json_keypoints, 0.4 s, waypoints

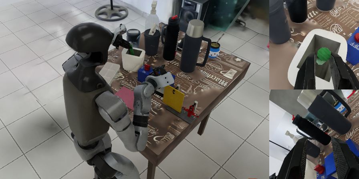R 325 -58 227, 96 29 -1, 16 -56 -81, 29. L 376 260 154, 71 -46 -54, -53 -85 3, 16. Camera -240 -574 864, 43 56 -71, 79 -61 0
{"right": {"points": [210.5, -92.2, 228.0, 321.5, -43.9, 247.2, 329.5, -71.6, 207.4]}, "left": {"points": [290.8, 315.1, 218.1, 365.9, 244.4, 154.1, 385.2, 275.3, 153.0]}}

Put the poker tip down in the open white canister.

{"right": {"points": [210.6, -92.4, 228.0, 321.4, -43.7, 247.5, 329.6, -71.8, 207.1]}, "left": {"points": [290.8, 313.5, 209.8, 370.7, 250.4, 145.5, 381.3, 267.4, 145.0]}}
